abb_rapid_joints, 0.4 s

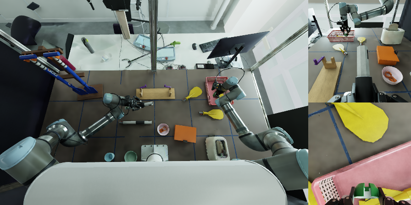R joints 72 -73 73 -73 131 -43, 622 -660 83, 0 0 -100, 92 -38 0, 50. L joints -47 -120 -86 -171 -135 -10, 470 101 257, -2 -82 -57, -100 2 0, 37. Camera 152 -4 1276, 32 0 -95, -2 -100 -1
T_ROB_R: MoveAbsJ [72.2,-73.2,72.9,-72.7,131.3,-42.8], vmax, fine, tool0;
T_ROB_R: g_MoveTo 50.2;
T_ROB_L: MoveAbsJ [-46.9,-119.8,-86.2,-171.1,-135.0,-10.2], vmax, fine, tool0;
T_ROB_L: g_MoveTo 36.7;

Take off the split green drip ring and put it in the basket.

T_ROB_R: MoveAbsJ [71.5,-72.4,68.1,-68.3,131.1,-42.1], vmax, fine, tool0;
T_ROB_R: g_MoveTo 10.2;
T_ROB_L: g_MoveTo 0.1;
